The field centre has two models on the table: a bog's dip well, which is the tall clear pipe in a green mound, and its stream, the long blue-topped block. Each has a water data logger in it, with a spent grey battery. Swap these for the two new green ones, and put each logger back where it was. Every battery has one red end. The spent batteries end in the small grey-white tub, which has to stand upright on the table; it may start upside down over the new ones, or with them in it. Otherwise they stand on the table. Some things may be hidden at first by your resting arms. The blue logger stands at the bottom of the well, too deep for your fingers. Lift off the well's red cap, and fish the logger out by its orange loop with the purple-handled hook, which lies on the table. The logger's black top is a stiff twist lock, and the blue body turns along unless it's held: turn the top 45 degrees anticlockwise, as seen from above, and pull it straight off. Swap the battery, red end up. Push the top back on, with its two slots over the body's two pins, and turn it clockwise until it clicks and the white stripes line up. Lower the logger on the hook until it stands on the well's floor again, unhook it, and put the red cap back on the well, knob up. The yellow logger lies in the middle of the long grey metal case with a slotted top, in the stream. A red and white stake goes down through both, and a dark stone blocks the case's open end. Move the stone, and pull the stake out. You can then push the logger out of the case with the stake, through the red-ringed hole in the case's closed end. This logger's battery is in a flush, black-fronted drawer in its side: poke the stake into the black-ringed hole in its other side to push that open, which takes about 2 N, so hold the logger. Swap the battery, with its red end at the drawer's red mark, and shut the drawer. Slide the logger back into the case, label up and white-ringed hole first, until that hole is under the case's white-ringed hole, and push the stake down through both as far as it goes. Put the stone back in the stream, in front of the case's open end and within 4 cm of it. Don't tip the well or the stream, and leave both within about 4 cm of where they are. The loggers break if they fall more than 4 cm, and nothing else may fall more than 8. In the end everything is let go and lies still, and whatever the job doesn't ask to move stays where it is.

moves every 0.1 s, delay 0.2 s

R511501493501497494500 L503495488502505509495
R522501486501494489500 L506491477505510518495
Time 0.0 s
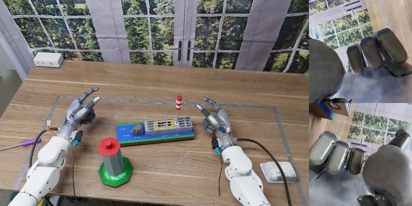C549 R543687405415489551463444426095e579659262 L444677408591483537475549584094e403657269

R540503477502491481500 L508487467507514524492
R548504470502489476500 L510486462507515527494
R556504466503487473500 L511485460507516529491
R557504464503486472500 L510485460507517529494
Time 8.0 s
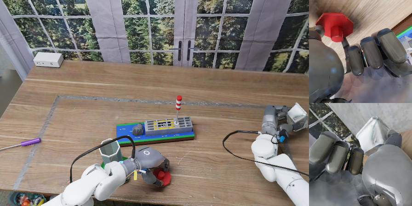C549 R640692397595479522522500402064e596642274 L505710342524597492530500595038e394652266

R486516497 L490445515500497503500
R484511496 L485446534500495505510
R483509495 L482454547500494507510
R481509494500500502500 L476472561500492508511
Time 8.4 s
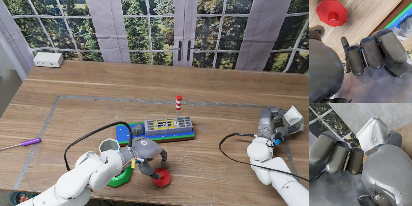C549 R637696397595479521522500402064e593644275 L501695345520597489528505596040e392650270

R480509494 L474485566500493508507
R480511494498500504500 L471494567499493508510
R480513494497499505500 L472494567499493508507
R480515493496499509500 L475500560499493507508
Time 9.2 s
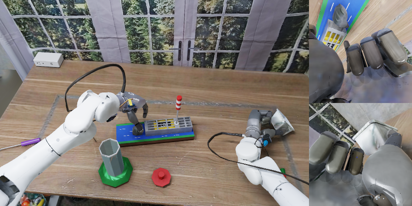C549 R625699395597490521522502402064e593646273 L484689386502599487509513599063e402641295

R495512495495500515500 L499503504
R497509496496500514500 L501498502
R497508497496500514507 L501498502
R499506497497500508500 L500499501
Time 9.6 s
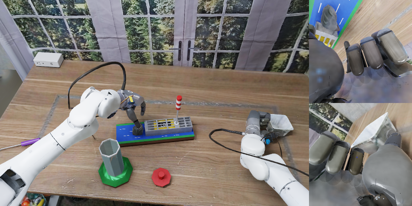C549 R621704394596516522522501403063e597643270 L481693392499599486506514599066e405640299

R500503497 L500499501
R499503497
R499503498
R499503498
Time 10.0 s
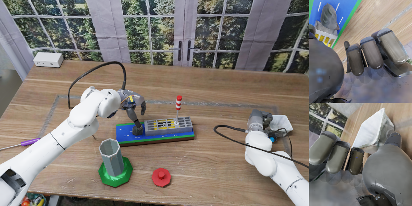C549 R621705393594525522522501403062e599642269 L481692392499599486506514599066e405640299

R499503498
R499503498
R499503498
R499502499
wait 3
R500501500500500500531 L501506499499494507500
R500501500500500500531 L502512497499488515500
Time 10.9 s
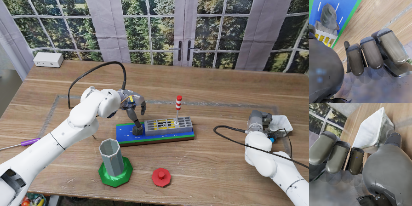C549 R620706393594525522522500403062e599642269 L481692392499599486506514599066e406640299

R500500500500500500516 L510519492498489516500
L510524491498490515500
L503526492499494509500
L501526492
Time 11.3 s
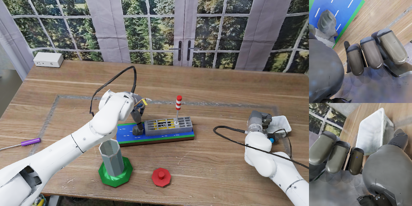C549 R620707392594526521522500402088e599642269 L481697392482597485488513598066e414642302

R491492498 L497517495499500500460
R481485496 L497509496498499500460e497498501
R472477495 L499503499499500500460e497496503
R470473494 L499501500500500500467
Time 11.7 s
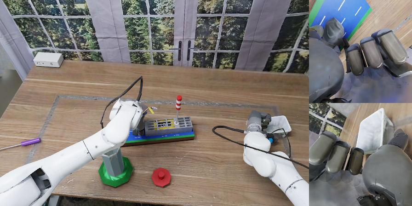C549 R618705392594525521522499402088e599642269 L481705390478596483485514598039e418643303

R474465495 L499501499500500500467
R479459496 L499502499500500500467
R487461499 L499502499
R490467501
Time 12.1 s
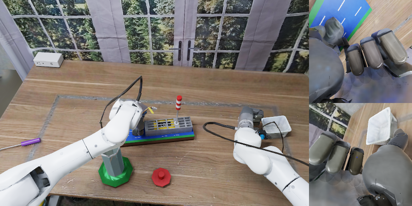C549 R607695389594526521522499402088e601640268 L481705390478596483485514598036e417642303

R496480501
R499490502
R502497501
R502498501
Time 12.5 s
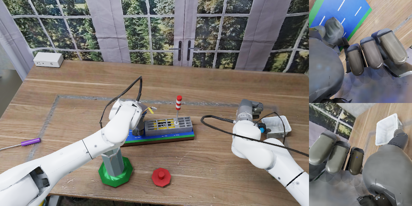C549 R603685389594526522523500403088e602638268 L481705390478596484485513598036e417642303

R501498501
R501498501
R501498501
R501498501
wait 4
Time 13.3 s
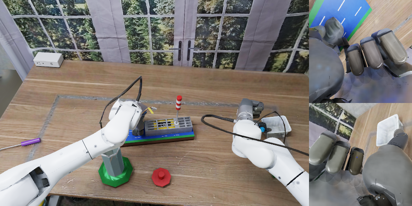C549 R604684389594526522522500403088e602638268 L481705390478596484485513598036e417642303

R502504493503506506495 L500490499
R503507486506512513495 L500479500
R502512478509517518490 L498476509
R501515475510519520493 L496476519
R502517474510520522490 L487489529
R503516474510520522492 L483499537
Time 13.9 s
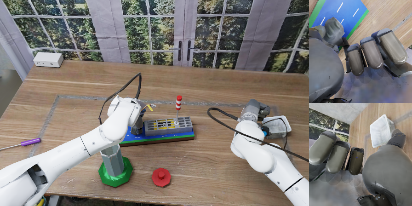C549 R605686383591541508503513401079e600642264 L480701390478596482485515598036e416640305

R503514474510520521490 L477505545e507484515
R503515474510520521493 L475506550e512481519
R503515474510520522491 L474505550
R504515473510520522493 L478505545
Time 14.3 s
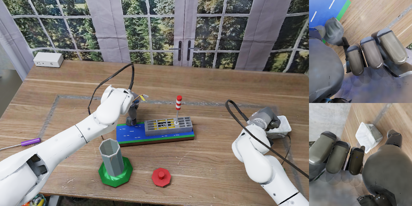C549 R606691374575566492469524408063e595649257 L472704404478596482485515598036e418636308

R504514473511520521490 L486505533
R504514473511520521493e476519476 L491506524
R503515473510520522490e474518477 L498510513
R505514473510521522493 L502513506
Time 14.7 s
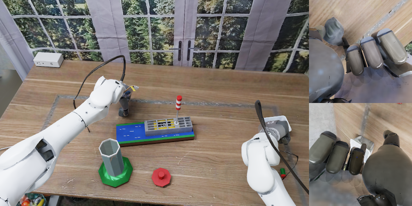C549 R607696364548587488438524425047e589656249 L464709418478596483485514598036e424631314

R506512474511521521491 L505507502500501500527
R500500500500500500493 L500500500500500500527
R500500500500500500500 L500500500500500500522
R499499500503503503500 L500498501
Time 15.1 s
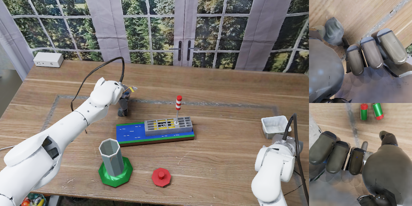C549 R609701356522597491417513445032e580661242 L462713420478596483484514598045e427630315

R500503495502503503500 L502497502
R499501499 L502497502
L501497502
L501497502
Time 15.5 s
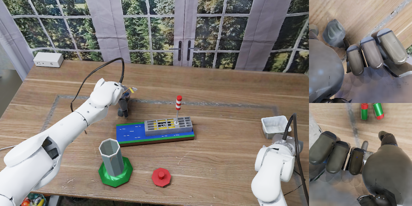C549 R609701356521597492417513446030e580661242 L462713420478596482484514598057e427630315

L502497502
L501498501
L502498501
L502498501
R502508493502506505500 L503487502
R504515487504513509500 L504476503
R505521482505517512500 L504469505
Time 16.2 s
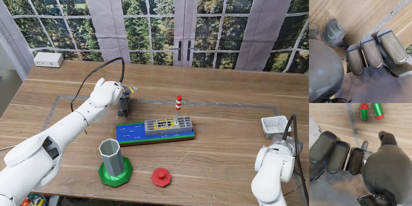C549 R609701356520598493416513447030e579662242 L462712420477596482484515598057e427630315

R506522481506518513500 L503470505
R505522485504513510496 L501482503
R504521490502508506500 L500493502
R502519495501504502500
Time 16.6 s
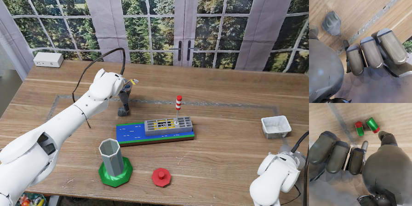C549 R610708350503600498406502467029e572665240 L464702421478596482484514598057e425628316

R501519497
R499512499499500500475
R498506499499500501475
R498502500500500501490
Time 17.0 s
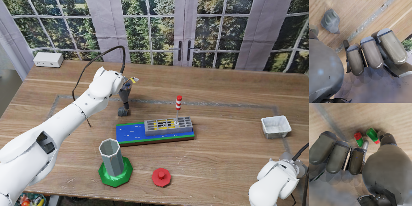C549 R611715348500600500404500472020e568666239 L464701421478596483484514598057e424627316

R498502500500500501490
R498502500499500500490
R498502499
R498502499
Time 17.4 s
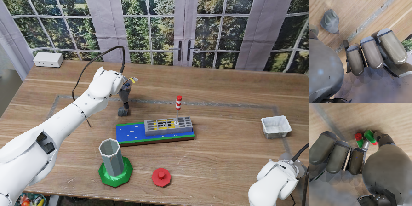C549 R611715348500600500404500472013e568666239 L464701421478596483484514598057e424627316

R498502500
R498502500
R498502500
R499502499
R499502499
R499502499
R499502499
R499502499
R499502499
R499502499
R499502499
R498490499
R498477499
R490474503501490500490
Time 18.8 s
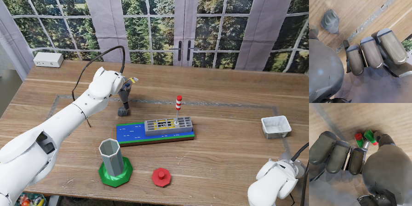C549 R611715348500600499404499473013e568666239 L464701421478596483484514598057e424627316

R482477506502482499490
R472488502501474498490
R465495503501470498490
R463498501501468498490
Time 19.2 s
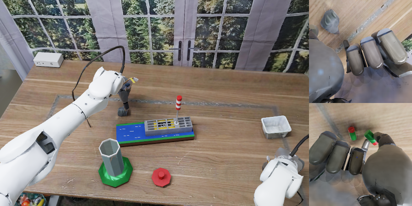C549 R605709349498600498408497460013e572664236 L464701421478596483484514598057e424627316

R465497502501468498490
R466497503501468498490
R466497504501467498490
R465498504501467498490
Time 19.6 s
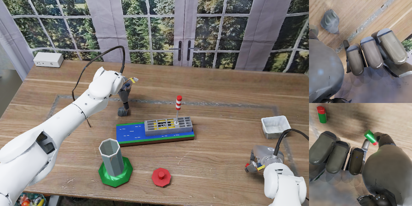C549 R585709351498600499441498420013e583657226 L464701421478596483484514598057e424627316

R466498505501468498490
R465498507502468498490
R463497510502467499490e527480536
R461498509501467499490e524481545
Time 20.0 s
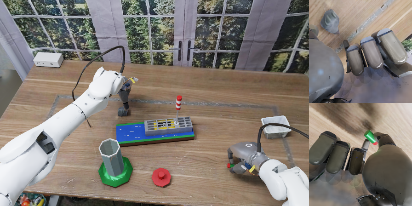C549 R568709352499600498484498401013e593650230 L464701421478596483484514598057e424627316

R462498510501467498490
R460498510502467499490
R459498511502467499490
R458498511501466499490
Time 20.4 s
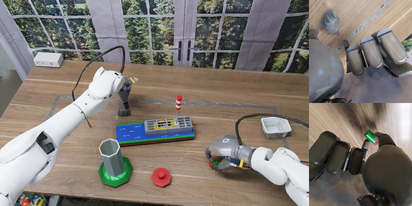C549 R552709353499600499531499405013e601644247 L464701421478596483484514598057e424627316

R458497512502466500490
R456495514502467500490
R455495513501467500490
R460497512501471500490e467477568
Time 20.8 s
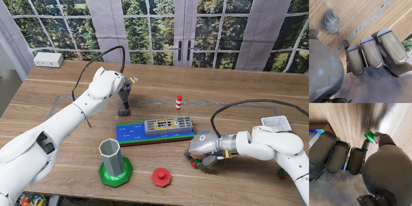C549 R535710355500600499572499430013e597641272 L464701421478596483484514598058e424627316

R467499511501476500490e470472557
R486508508501487499490
R495514504501496499490
R501512502501500499518
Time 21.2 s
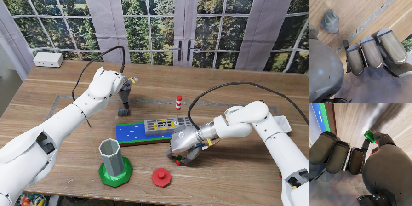C549 R521711358499600499592501461013e585635296 L464701421478596483484514598058e424627316

R500504500500500500518e502496502
R499500501500499500513e502495503
R503500502
R502499503
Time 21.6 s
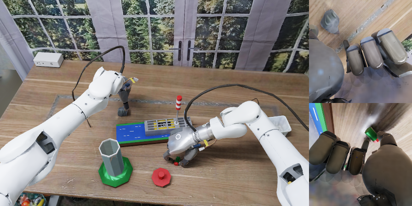C549 R519715358499600499593501462025e583634298 L464701421478596483484514598058e424627316

R500499502
R500499502
R500499501
R500499501
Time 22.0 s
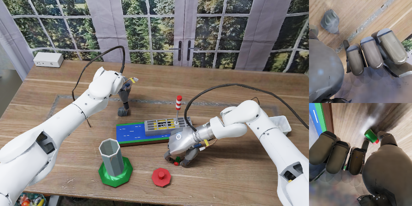C549 R520715359500600499593500463026e583633299 L464701421478596483484514598058e424627316

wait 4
R500487500
R500474501501501500500
R498458512509503496505
R497451520515506492505e531485485
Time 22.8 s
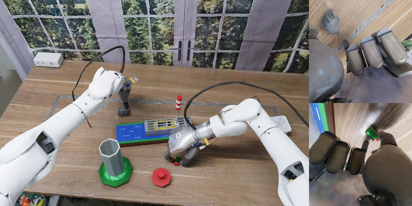C549 R520711359500600500593500463026e585632298 L464701421478596483484514598058e424627316

R493445526521508489508e531482485
R495446528523508485506
R489443528524507486509
R488440530525508487507
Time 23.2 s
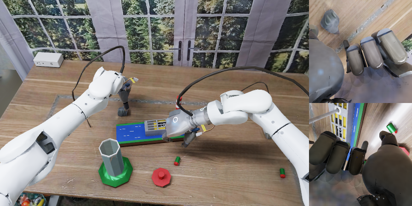C549 R519692369515597521588497452034e594628294 L464701421478596483484514598058e424627316

R489443530524508489508
R488447527522507490506
R490459520516505492506
R490469514512503494500
